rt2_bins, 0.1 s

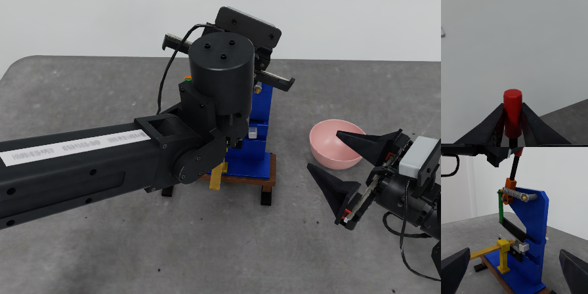R 320 -164 211, 66 76 1, 76 -66 -1, 79. L 443 -28 329, 100 -9 1, -8 -93 -36, 15. Camera -39 -9 618, 67 0 -74, 0 -100 0

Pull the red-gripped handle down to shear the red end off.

0 128 128 128 128 128 128 28 128 128 128 128 128 128 160
